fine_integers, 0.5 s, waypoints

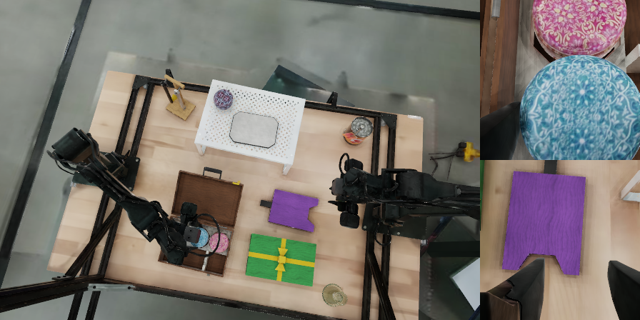R -1 -244 218, 0 46 -89, 100 0 0, 34. L -175 141 61, -4 -53 -85, -100 6 1, 61. Camera -198 -5 1147, 27 4 -96, 16 -99 0
-95,-24383,21779,-19558,-19477,-4809,3361,-17516,14109,6066,18348,-19505,5245,6109

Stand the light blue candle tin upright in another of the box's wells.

-107,-24346,21775,-19567,-19488,-4829,3374,-17516,14109,4866,18344,-19680,5215,4996
